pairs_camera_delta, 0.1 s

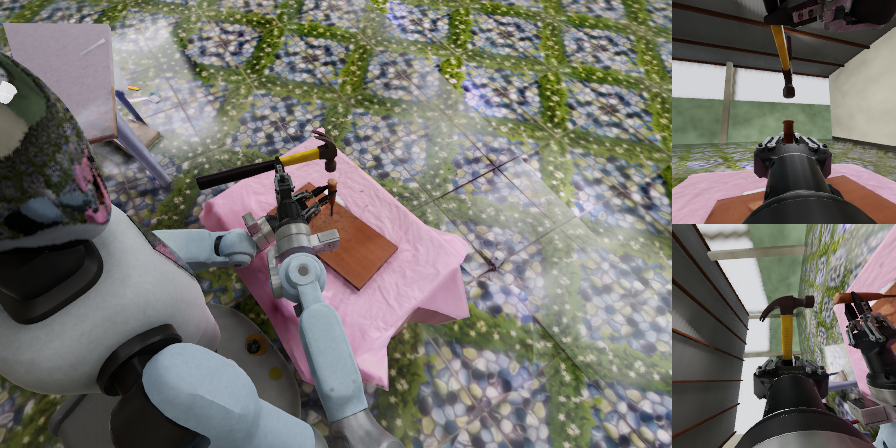R -133 -138 883, -24 -83 51, -7 54 84, 23. L -13 -94 1042, 84 -54 9, 52 73 -44, 24. Camera 989, 0 -53 -85

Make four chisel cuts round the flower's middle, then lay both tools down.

R: position x=+5 y=+0 z=-1 rotation rx=+0.1 ry=+0.1 rz=+0.1 grip=-23 | L: position x=+1 y=+4 z=+8 rotation rx=-0.2 ry=+0.5 rz=-0.9 grip=-24
